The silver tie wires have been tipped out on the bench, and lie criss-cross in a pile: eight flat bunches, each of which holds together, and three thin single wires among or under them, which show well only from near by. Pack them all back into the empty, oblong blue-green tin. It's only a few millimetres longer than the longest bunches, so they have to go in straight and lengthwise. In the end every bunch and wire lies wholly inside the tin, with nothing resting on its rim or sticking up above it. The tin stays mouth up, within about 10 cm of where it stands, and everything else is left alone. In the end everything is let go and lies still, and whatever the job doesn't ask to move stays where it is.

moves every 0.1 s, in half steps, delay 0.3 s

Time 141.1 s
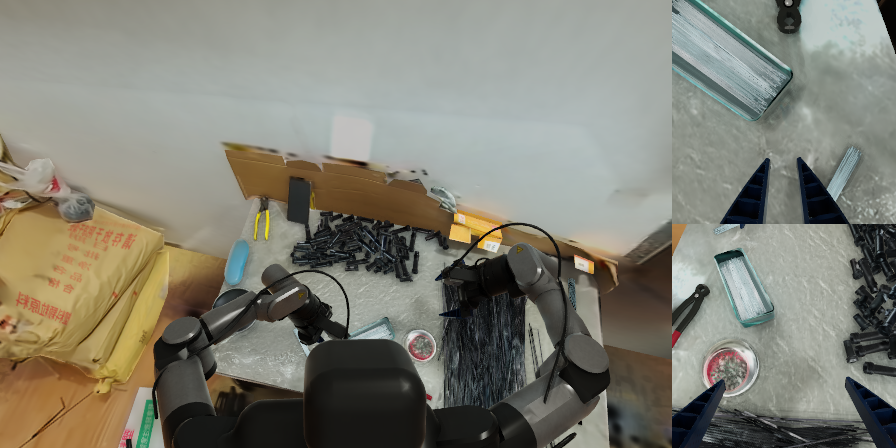C561 R572787355441581500501500600098e610710292 L492816333537590477446501416021e423733306

L474502500498518500500
L480500499498516500500
L475500498500522500500e502476516
L475500498500522502500e503472518
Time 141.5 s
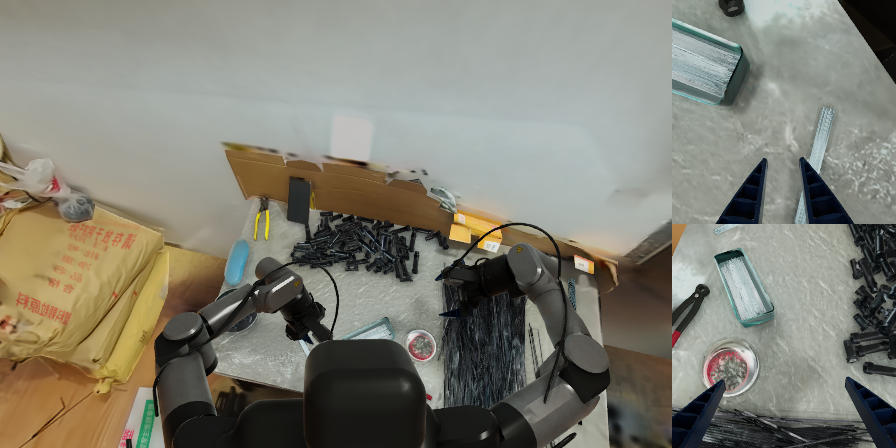C561 R572787355441581500501500600098e610710292 L485816333531590470430501429025e423731308

L478502501501512504500
L484500500500510502500
L484500499500512500500
L484500499500510500500
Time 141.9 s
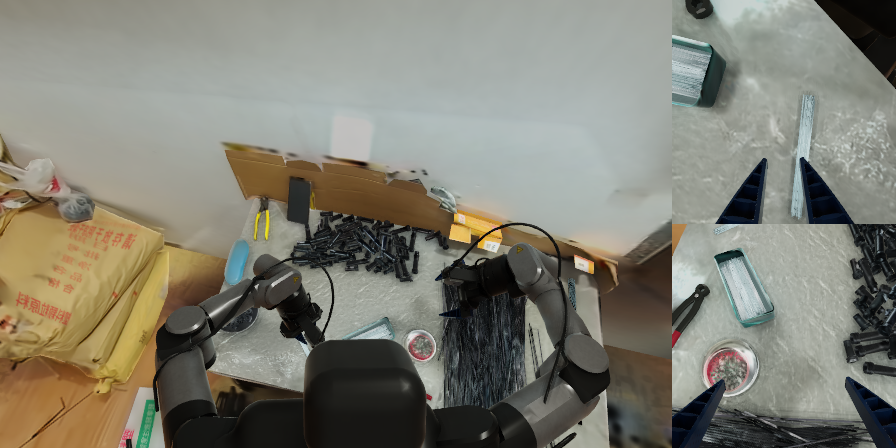C561 R572787355441581500501500600098e610710292 L481816333526590466420500439025e424728310

L486500498500510502500e502480510
L484500499500510502500e504476514
L482500503500510502500
L484502502500508502500
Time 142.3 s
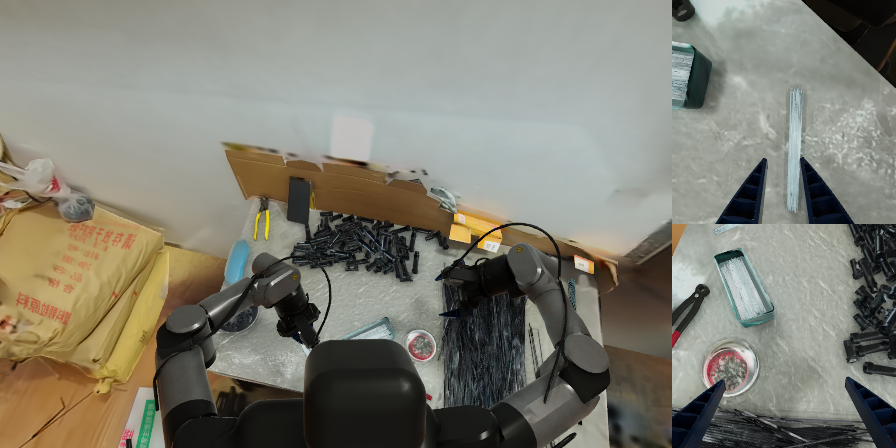C561 R572787355441581500501500600098e610710292 L479816332524590464416501446025e425726311

L494500499
L498500498
hold
hold
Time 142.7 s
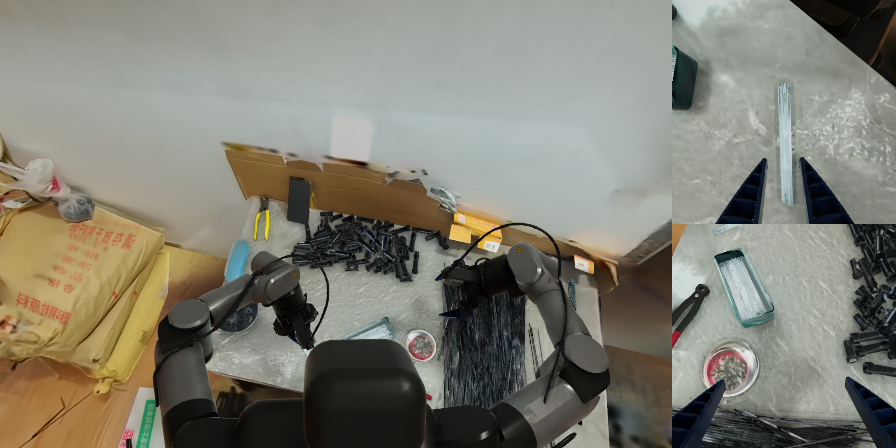C561 R572787355441581500501500600098e610710292 L477816333522590463413501450025e425724312

L498522498
L500544500
L499552496
L497546496
L498534498
L498526498
